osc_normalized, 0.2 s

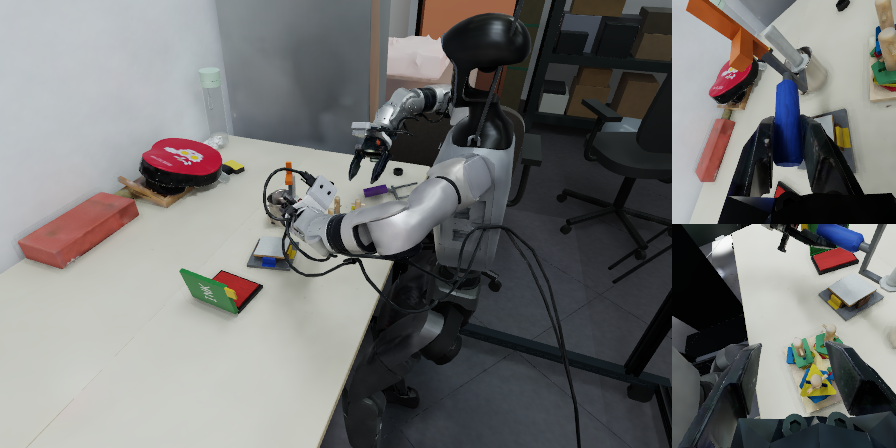R 224 -32 163, 10 83 -54, 95 -25 -20, 54. L 334 127 147, 61 -71 -36, -67 -21 -72, 20. Camera -16 792 627, 28 -77 -57, -94 -35 0

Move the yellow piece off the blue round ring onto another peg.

[-0.019, -0.026, -0.029, -0.172, -0.039, 0.137, -0.33, 0.000, 0.000, 0.000, 0.000, 0.000, 0.000, 0.81]
